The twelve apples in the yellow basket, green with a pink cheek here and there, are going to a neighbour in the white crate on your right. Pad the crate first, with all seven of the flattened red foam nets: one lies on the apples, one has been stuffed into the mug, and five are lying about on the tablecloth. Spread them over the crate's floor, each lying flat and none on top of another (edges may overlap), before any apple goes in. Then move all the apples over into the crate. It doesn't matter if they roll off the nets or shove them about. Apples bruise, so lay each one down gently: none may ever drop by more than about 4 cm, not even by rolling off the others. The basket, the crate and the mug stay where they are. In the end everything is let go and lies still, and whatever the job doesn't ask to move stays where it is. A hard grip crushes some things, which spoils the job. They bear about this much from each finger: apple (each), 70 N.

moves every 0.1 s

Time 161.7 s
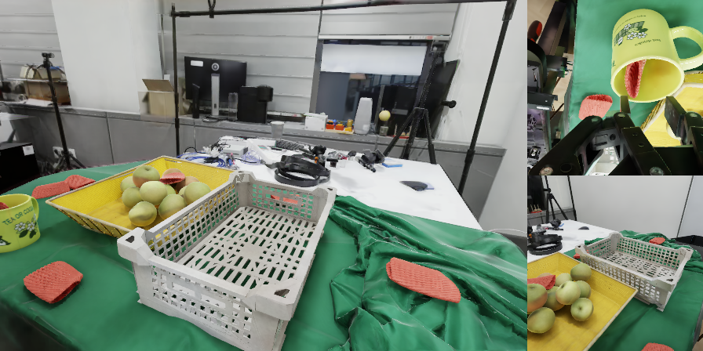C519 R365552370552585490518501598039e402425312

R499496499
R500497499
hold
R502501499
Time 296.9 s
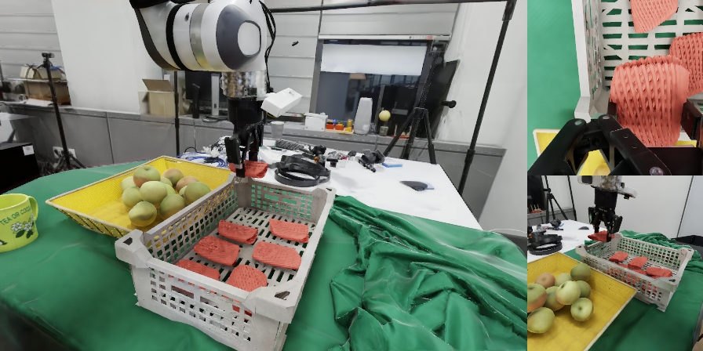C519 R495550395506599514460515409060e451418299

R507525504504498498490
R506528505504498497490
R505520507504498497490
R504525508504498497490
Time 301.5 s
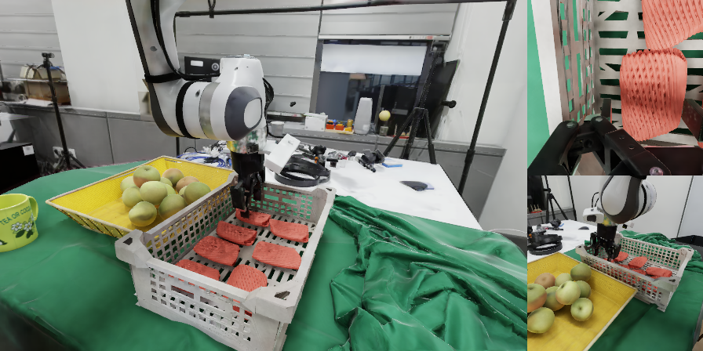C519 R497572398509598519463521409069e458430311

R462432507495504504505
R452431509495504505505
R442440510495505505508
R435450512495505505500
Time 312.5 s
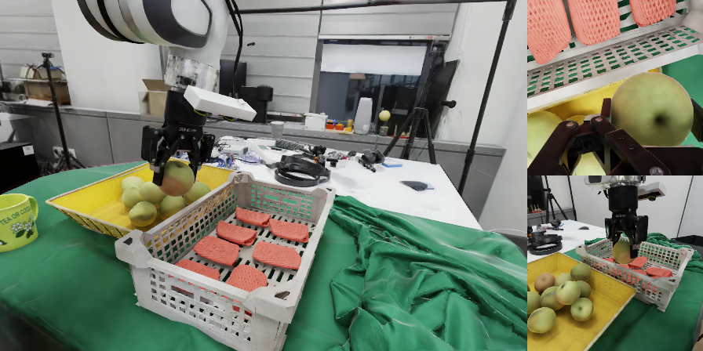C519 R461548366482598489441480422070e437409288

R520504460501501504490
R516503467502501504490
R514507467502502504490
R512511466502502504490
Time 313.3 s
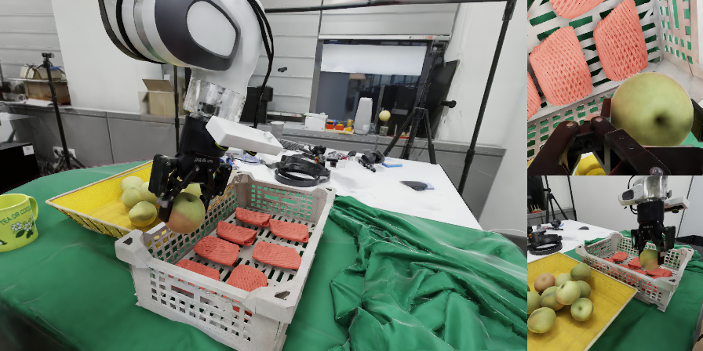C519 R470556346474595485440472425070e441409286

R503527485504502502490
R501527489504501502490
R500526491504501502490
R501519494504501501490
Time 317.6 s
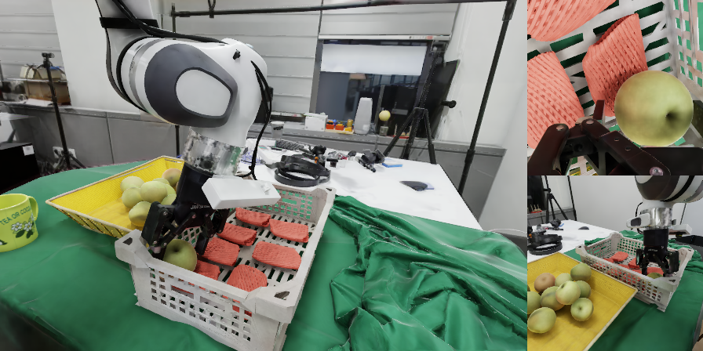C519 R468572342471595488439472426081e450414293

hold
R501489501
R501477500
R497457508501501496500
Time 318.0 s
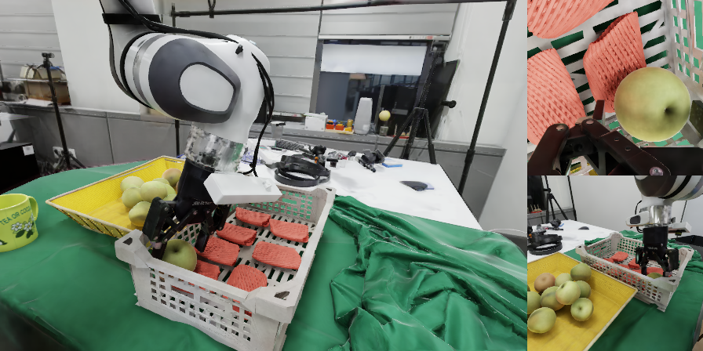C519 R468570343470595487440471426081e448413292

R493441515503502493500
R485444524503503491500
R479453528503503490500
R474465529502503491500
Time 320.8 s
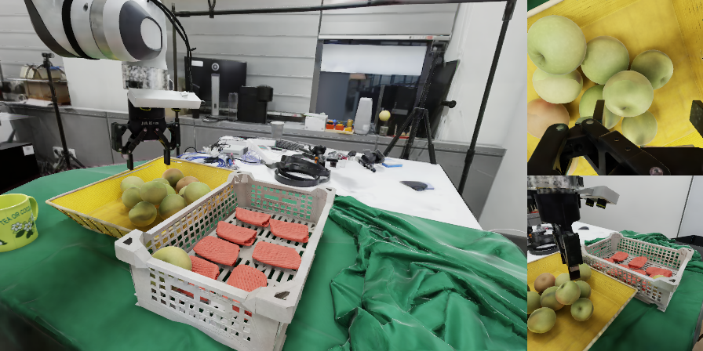C519 R437551396497600497429496430081e436415302

R495513516503502496500
R496513515502502497500
R497511512502501497500
R499510510502501498500
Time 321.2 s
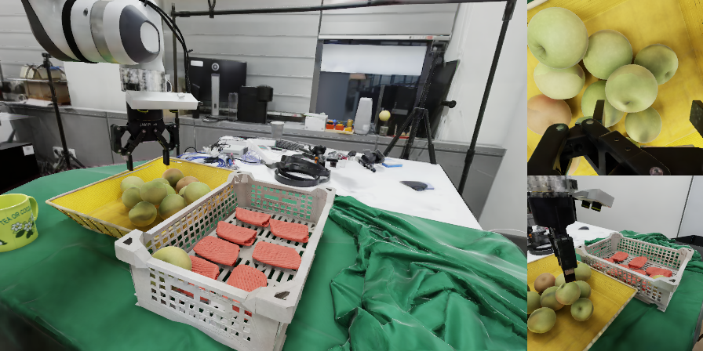C519 R435552398498600498428497430081e435416304

R500509508502501498500
R500509507502501498500
R499509507
R498508506
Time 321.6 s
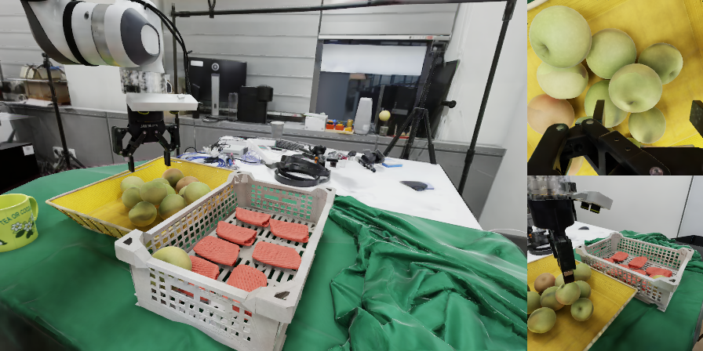C519 R436553399499600499428499431081e435417305

R498506504
R500503503
hold
R502499500
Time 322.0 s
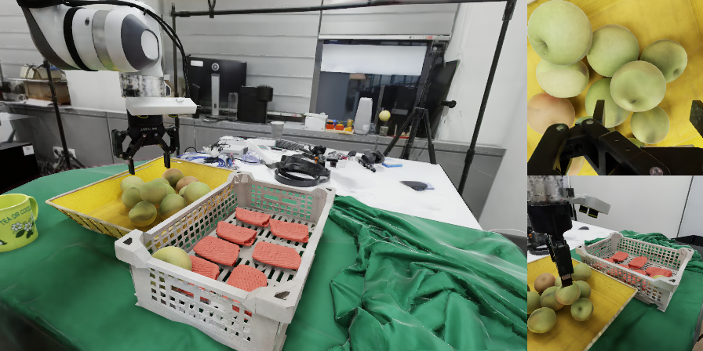C519 R435554400500600500428500431081e435418306

R501498500
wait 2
R499499498
R499499498
R499499498
R499499498
R499499498
R500511498
R500521498
R500522498
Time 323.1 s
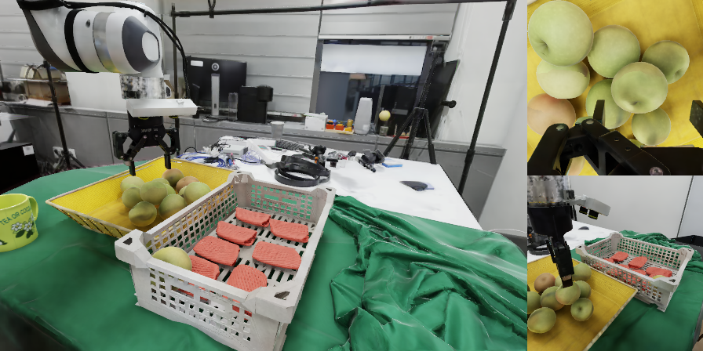C519 R435556400500600500428500431081e436418307

R500527499
R500527500
R500526501
R500521501
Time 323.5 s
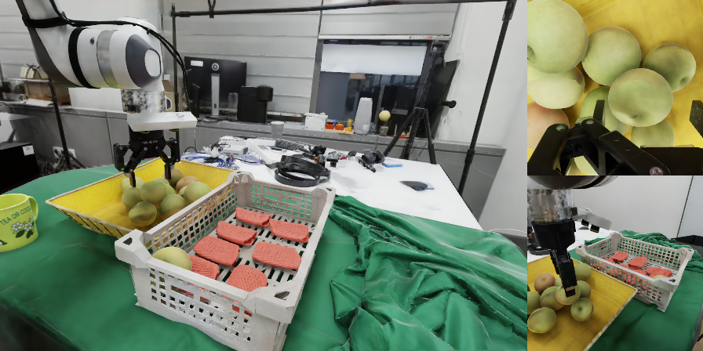C519 R435563399500600499428499431081e437421310

R501518502
R501515502
R502514503
R502513503
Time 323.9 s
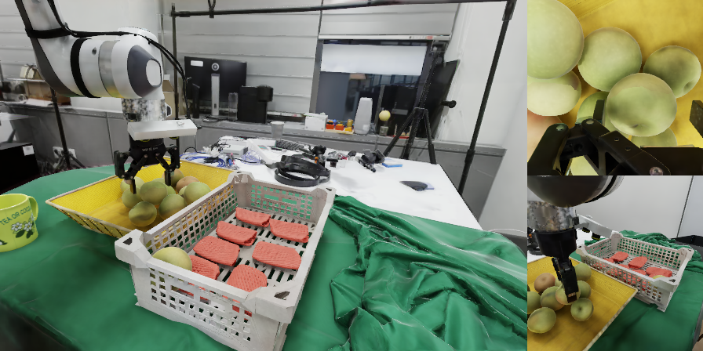C519 R435567399500600499428499430081e437423313

R501514503
R501514504
R501512504
R502509504
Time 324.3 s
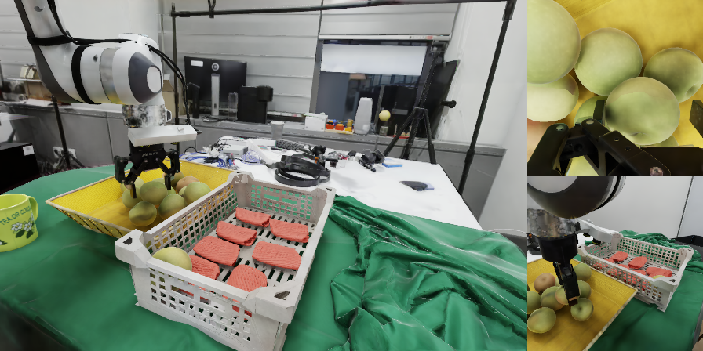C519 R435569399500600499428499430081e438424314

R502506504
R502504505
R502504505
R502504504
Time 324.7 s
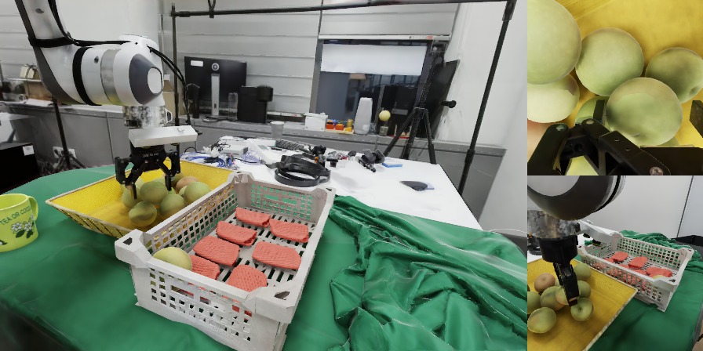C519 R435570399500600499428499431081e438424314

R501504503
R501503502
R500502502
hold
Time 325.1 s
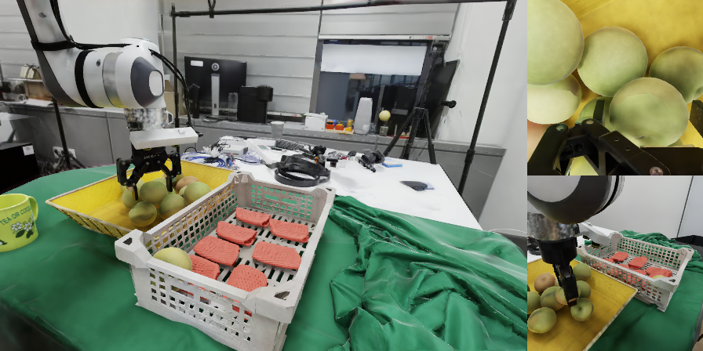C519 R435571400500600500428500431081e438425315

hold
hold
hold
hold
R500499499500500500460
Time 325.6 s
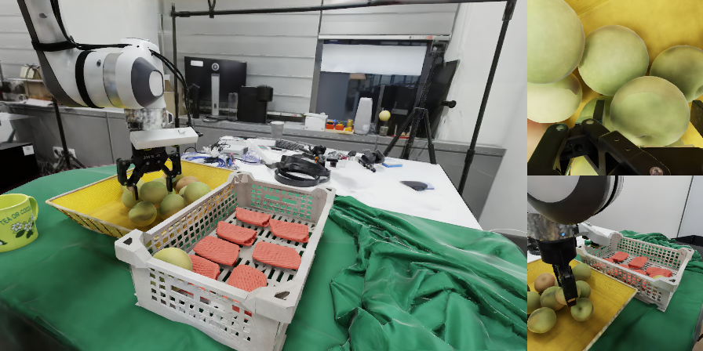C519 R435571400500600500428500431080e438425315

R500499499500500500460
R500499499500500500460
R500499499500500500460
R500499498500500500460
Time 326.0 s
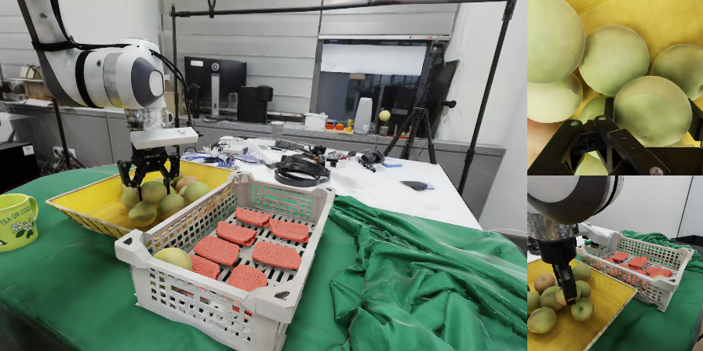C519 R435571400500600500428500431065e438425315

R500499498500500500460
R500499498500500500460
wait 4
R500487498
R500476498
R508462488500507500490
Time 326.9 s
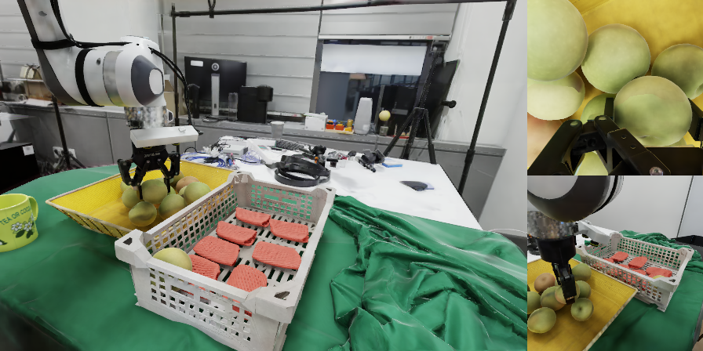C519 R436569401500600501427501431065e437424314

R515451476499513500490
R521452464498517501490
R524457456498518501490
R524465454498518501490
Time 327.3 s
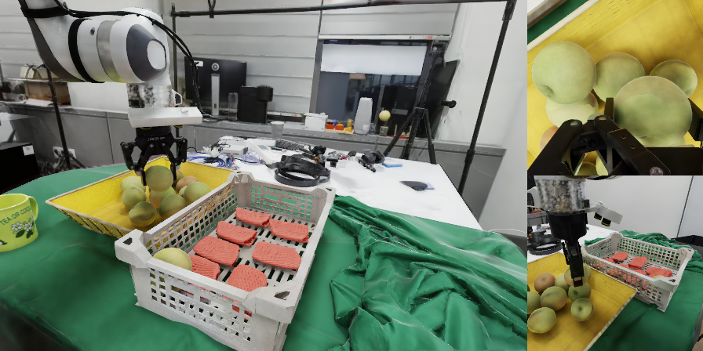C519 R443558394501600501418501443065e436417305

R524473453499517502490
R524478453499517502490
R525481453499517502490
R517485466499512501490
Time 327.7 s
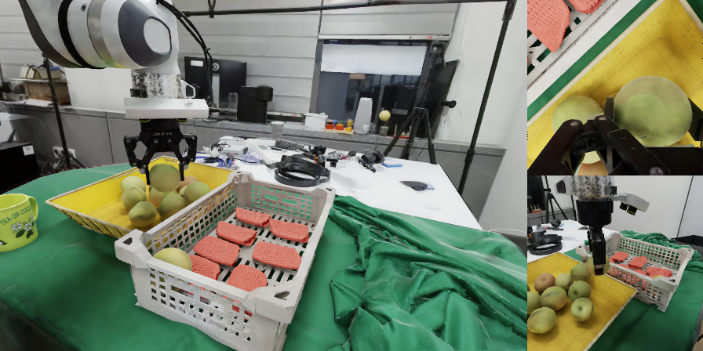C519 R451553382501600500410501457065e435411295

R517487467500511501490
R517488467500512501490
R522489462501513502490
R517490471501510501490
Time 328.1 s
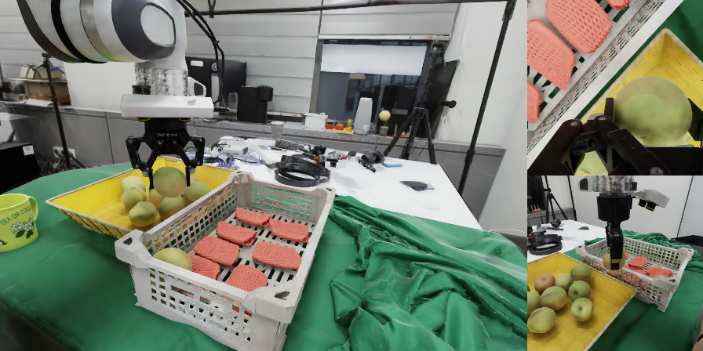C519 R457552372501600498405500468065e433408289

R520491471502510501490
R521492471502511501490
R525493467502513501490
R519494475502510501490
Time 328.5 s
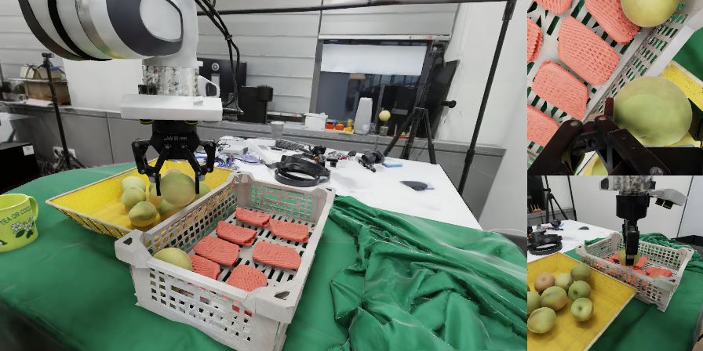C519 R464551364500600498403500476065e433407284

R521496475502510501490
R522497474502512501490
R526499469502514501490
R520498477502510500490
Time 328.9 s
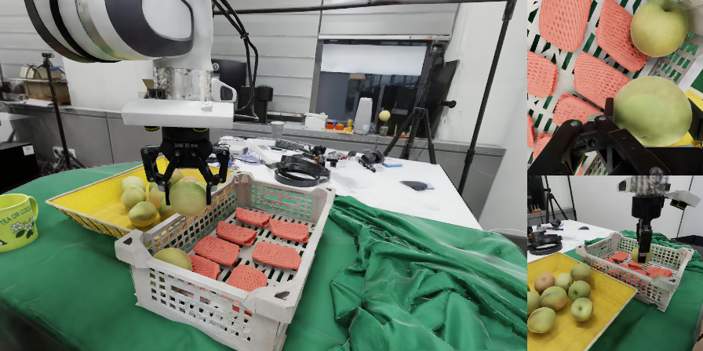C519 R472552354500600498401500489065e433406281

R520501476502511500490
R520504474502513500490
R522507472502514500490
R524511469502515500490
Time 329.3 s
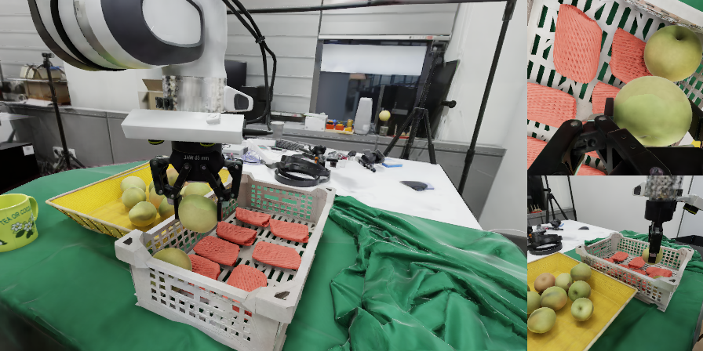C519 R478555346500600498400500501065e435406279

R524514468502516500490
R523520469502517500490
R521524471501517500490
R515520481501513501490
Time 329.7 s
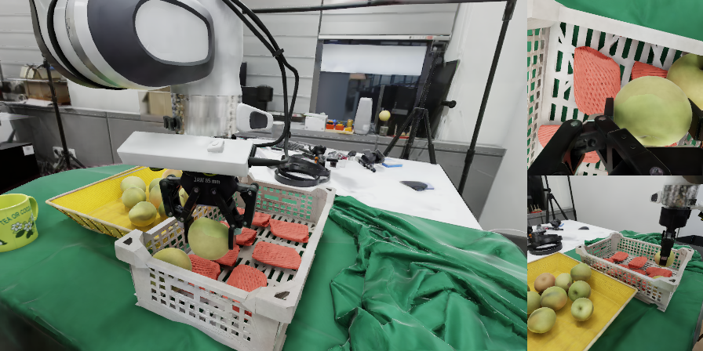C519 R484560335500600499402501517065e437406279

R512522486501510501490
R510522489501509501490
R509522490501509500490
R507517494501507501490
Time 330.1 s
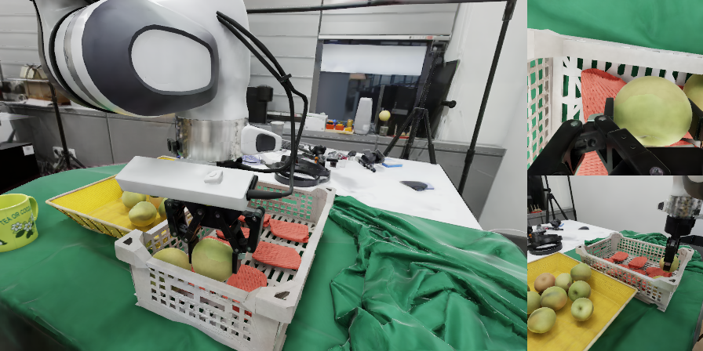C519 R486566331500600499403500525065e442408282

R505516496501504501490
R504514499
R503514499
R502513499
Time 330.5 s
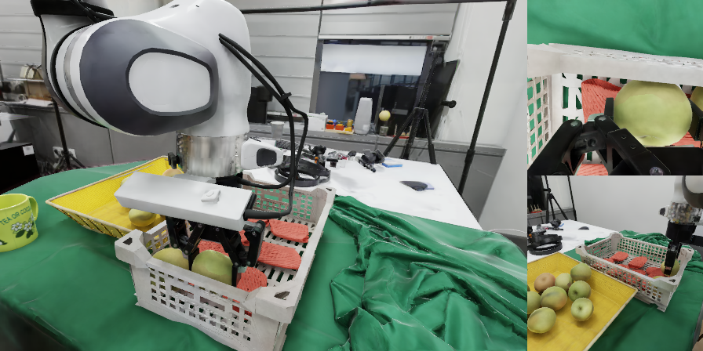C519 R487570329500600499404500528065e445409285

R502513499
R502510500
R503510501
R503510502
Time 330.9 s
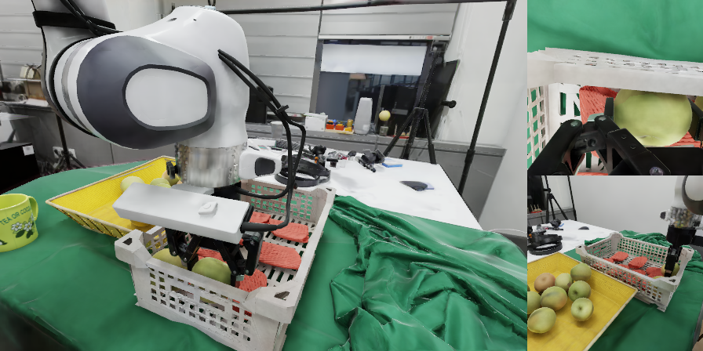C519 R486572328500600499404500528065e447411287

R503509502
R503507502
R504505503
R504504503
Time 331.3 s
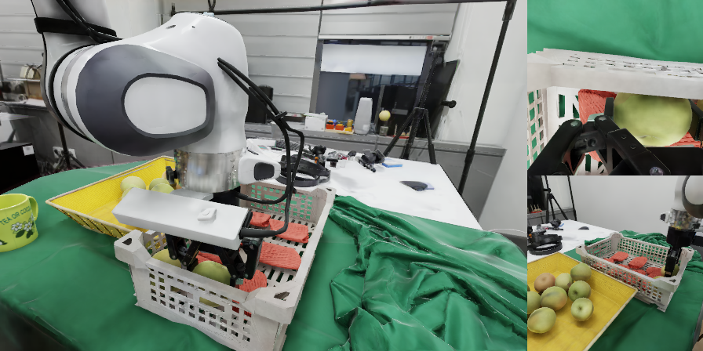C519 R486573328500600499404500529065e448411288

R504503503
R504503503
R503502503
R503501503
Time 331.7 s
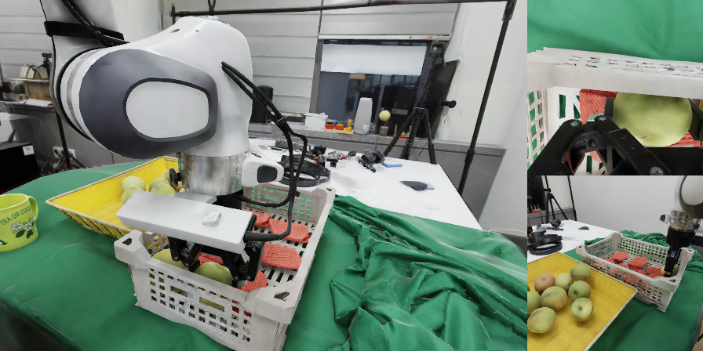C519 R487574329499600500404499528065e449412288

R501500502
hold
hold
hold
hold
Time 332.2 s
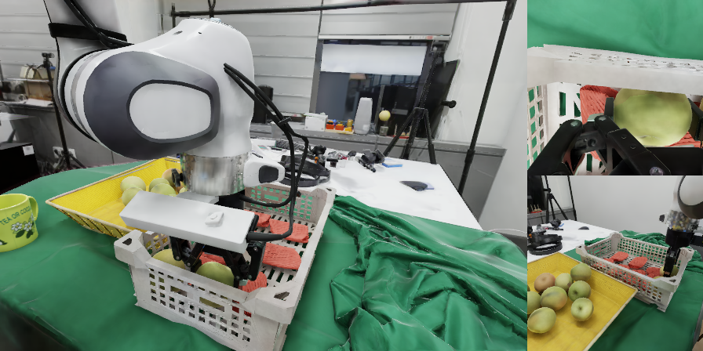C519 R487574329499600500404499528065e449412289

R500499500500500499514
R500499500500500499511
R499499499500500500511
R499500499499500500506
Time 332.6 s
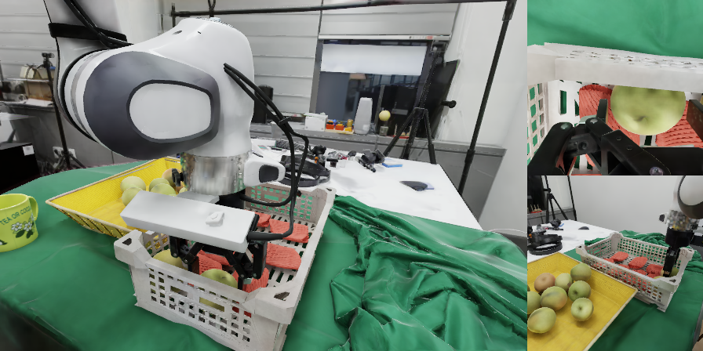C519 R487574329500600500404500528076e449412289

R498500499
R498500499
R499500498
R499500498
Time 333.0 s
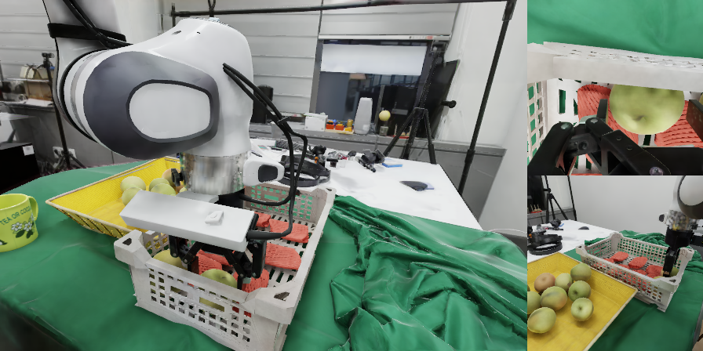C519 R487574330500600500404500528076e449412289

R499500498
R499500498
hold
R499487499
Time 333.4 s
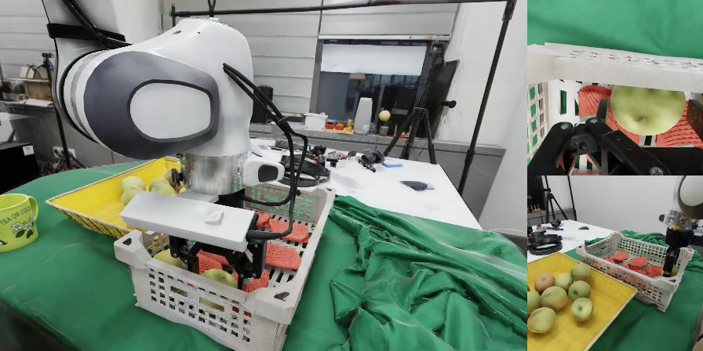C519 R487574329500600500404500528076e448412288

R499475499
R497467506500495500500
R496463513501490500500
R492467522501483500500
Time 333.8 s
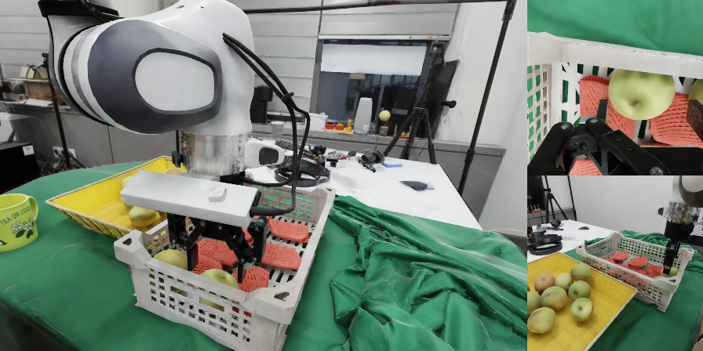C519 R487568331499600499403500524076e444409285

R489473529501477500500
R487478537501473500500
R486482543500472500500
R486484546500472500505
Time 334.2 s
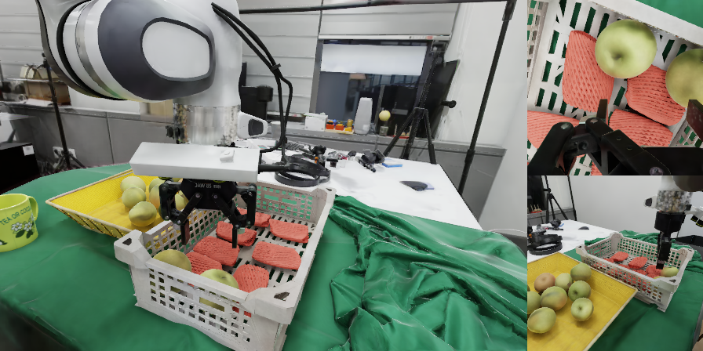C519 R482562341500600500400500500076e439407282

R487485548500473500505
R491489538500479501500
R491491539500480501500
R491493541500479501500
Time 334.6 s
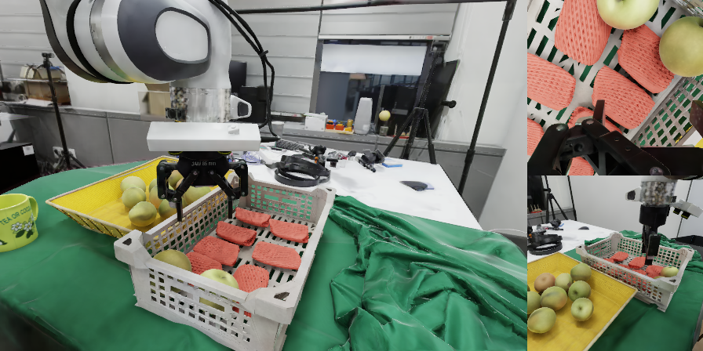C519 R478557352501600500402501479081e438408284

R491495541500480501500
R489496545499479502500
R488496547499478502500
R490497542499481502500
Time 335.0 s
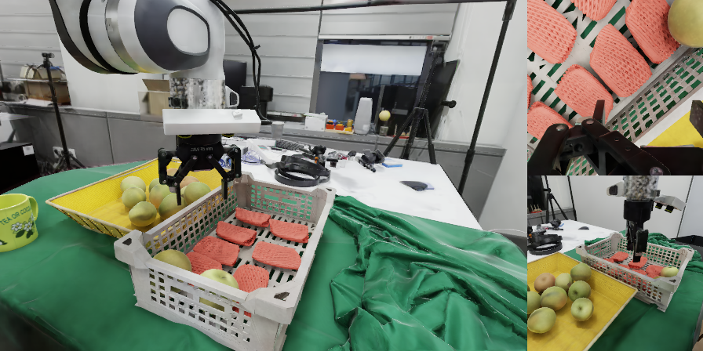C519 R475554364501600500408501461081e438409287

R490498545500481502500
R489499547500480502500
R489499545500480502500
R487500548499479502505
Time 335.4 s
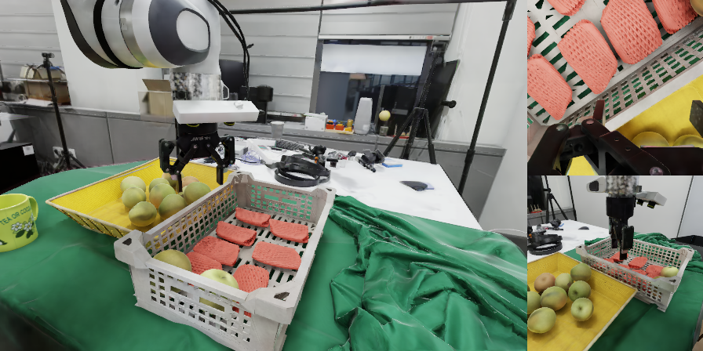C519 R471552375501600500416501445081e439411292

R487501550499477502505
R489502544500480502500
R489504545500478502500
R489505544500477502500
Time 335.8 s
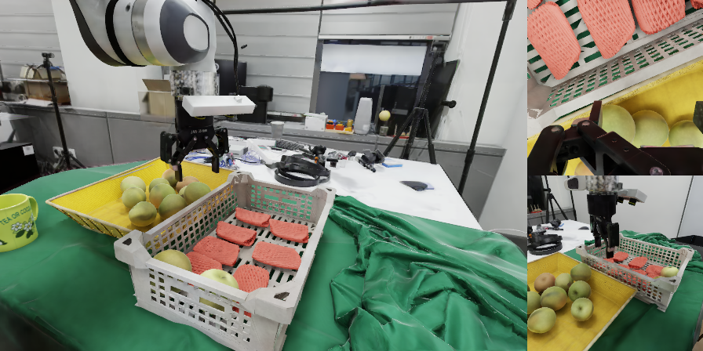C519 R468551386502600500429501430086e441413297

R491505537499481502500
R491507535499482502500
R492508532500482502500
R492508530500482502500
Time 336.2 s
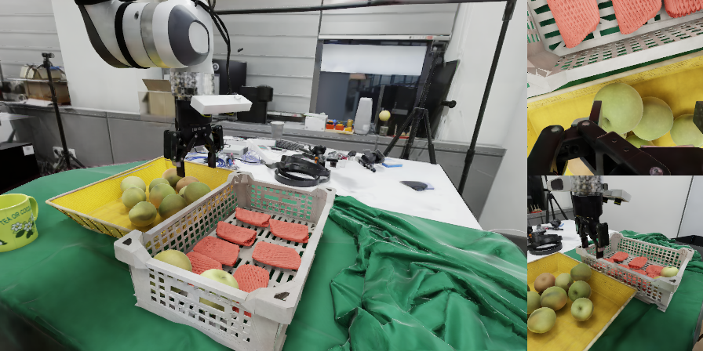C519 R465552394502600500441501419086e442416302

R493507526500485503500
R494507523500487503500
R495507521500488502500
R495507519500489502500
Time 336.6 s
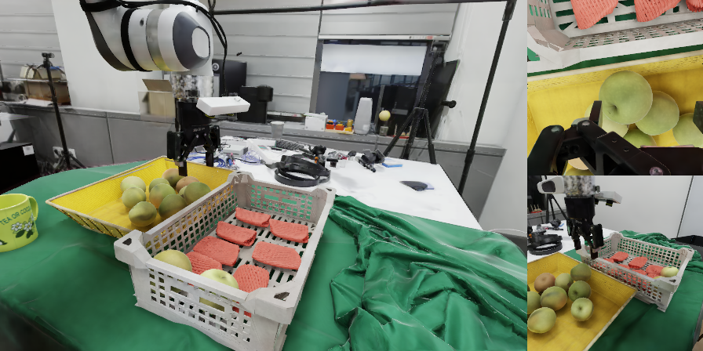C519 R464553399502600500451501413086e444419305

R494507518500489502500
R494506517500489503500
R494506517500490503500
R496505515500492502500
